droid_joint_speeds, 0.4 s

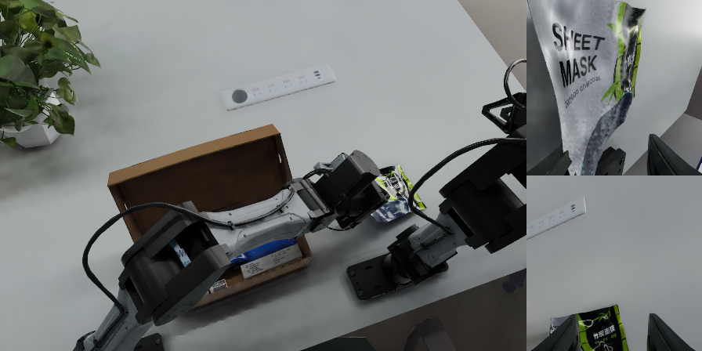R joints -78 83 80 -87 -47 -59, 171 -497 244, 72 16 -68, -16 -91 -39, 44. L joints -74 129 93 -7 10 -86, 133 -290 71, 2 -74 -67, 12 -67 74, 45. Camera -75 21 827, 40 -13 -91, -32 -95 0

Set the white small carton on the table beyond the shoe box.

[0.00, 0.00, 0.00, 0.00, 0.00, 0.00, 0.55, 0.03, -0.20, -0.11, -0.26, 0.00, 0.06, 0.53]
